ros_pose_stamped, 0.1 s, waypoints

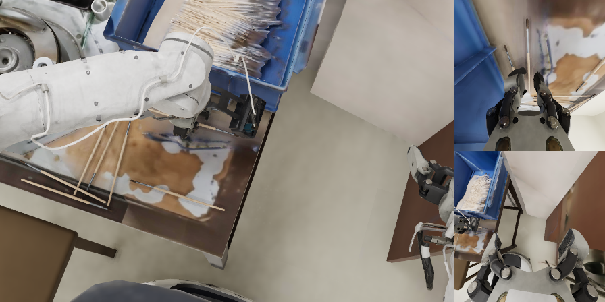R 452 -238 284, 79 13 -60, 16 -99 -2, 120. L 454 147 26, 4 0 -100, -100 -2 -4, 15. Camera 196 -7 996, 22 8 -97, 32 -95 0
right_pose: {position: {x: 0.4518, y: -0.2383, z: 0.2836}, orientation: {x: -0.892, y: -0.066, z: -0.446, w: 0.043}}
right_gripper: {position: 0.1202}
left_pose: {position: {x: 0.4537, y: 0.1474, z: 0.0264}, orientation: {x: -0.714, y: 0.700, z: -0.015, w: 0.014}}
left_gripper: {position: 0.0153}

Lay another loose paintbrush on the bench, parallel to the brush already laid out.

left_pose: {position: {x: 0.4563, y: 0.1482, z: 0.0119}, orientation: {x: -0.719, y: 0.695, z: -0.013, w: 0.014}}
left_gripper: {position: 0.0160}
